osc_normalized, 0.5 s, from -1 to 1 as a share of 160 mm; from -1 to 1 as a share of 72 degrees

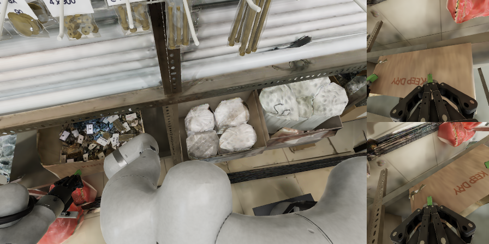R 376 176 113, 54 23 -81, 18 91 37, 0. L 378 410 115, 74 -24 -63, 20 97 -14, 0. Camera 100 -10 1002, 43 -10 -90, -22 -98 0

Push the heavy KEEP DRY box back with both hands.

[0.172, 0.007, 0.063, 0.011, -0.039, -0.005, 1.00, 0.131, 0.012, 0.044, -0.001, -0.028, 0.018, 1.00]
